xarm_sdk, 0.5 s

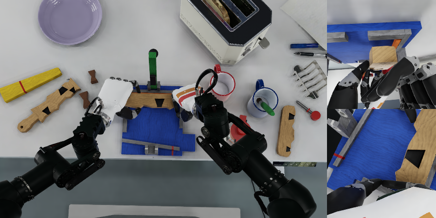R 431 -69 45, -28 40 -88, 92 38 -12, 0, tips -48 117 191, -56 143 210, -54 106 159, -75 108 152, -95 111 146. L 465 42 50, 7 -75 -66, 100 3 7, 41, tips 34 105 189, 38 179 197, 42 129 142, 58 138 132, 77 145 123. Camera 166 -37 1260, 22 1 -97, 3 -100 0
right.set_servo_cartesian([430.7, -69.5, 44.9, -172.5, -27.9, 109.1])
right.set_gripper_position(0)
right.move_thumb(-48.2, 117.2, 191.2)
right.move_index(-55.9, 143.0, 210.4)
right.move_middle(-54.5, 106.2, 158.5)
right.move_ring(-75.0, 107.6, 151.6)
right.move_little(-95.5, 111.2, 145.7)
left.set_servo_cartesian([465.3, 42.4, 50.4, 173.7, 48.3, 86.9])
left.set_gripper_position(339)
left.move_thumb(34.0, 105.3, 188.7)
left.move_index(38.0, 178.5, 196.9)
left.move_middle(42.2, 128.8, 141.8)
left.move_ring(57.6, 137.9, 132.1)
left.move_little(77.0, 145.4, 122.8)

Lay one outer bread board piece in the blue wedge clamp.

right.set_servo_cartesian([429.3, -65.4, 45.4, -172.5, -28.4, 109.4])
right.move_thumb(-48.0, 117.3, 191.2)
right.move_index(-55.9, 143.3, 210.4)
left.set_servo_cartesian([466.5, 29.8, 53.5, 172.9, 48.9, 85.7])
left.set_gripper_position(0)
left.move_index(38.0, 178.3, 196.9)
